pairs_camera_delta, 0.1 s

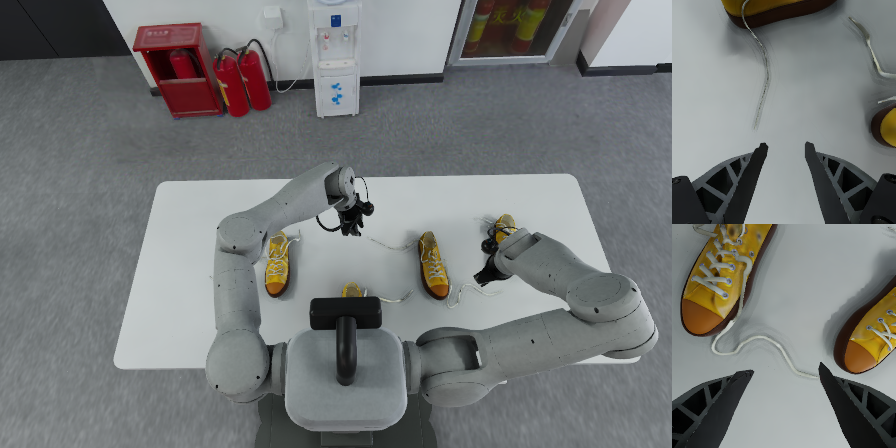R 453 151 1197, 0 33 94, 85 -50 18, 62. L 78 18 1284, 32 53 79, -26 85 -47, 37. Camera 1268, -2 -49 -87

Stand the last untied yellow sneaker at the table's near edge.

R: position x=-58 y=-29 z=+22 rotation rx=+0.4 ry=+4.7 rz=+13.4 grip=+15 | L: position x=-39 y=-11 z=-25 rotation rx=+0.5 ry=-0.1 rz=-0.5 grip=+15
